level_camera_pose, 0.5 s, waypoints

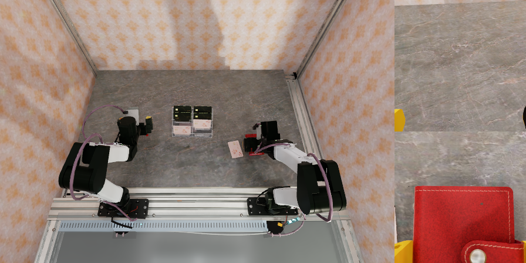R 272 908 441, -6 87 50, 100 2 8, 81. L -285 850 541, -8 43 90, 100 4 7, 93. Camera 943, 0 87 49, 100 0 0
R568727360494587550600502508081 L429712385492543590600504507093

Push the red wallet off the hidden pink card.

R572729361493586550599500513077
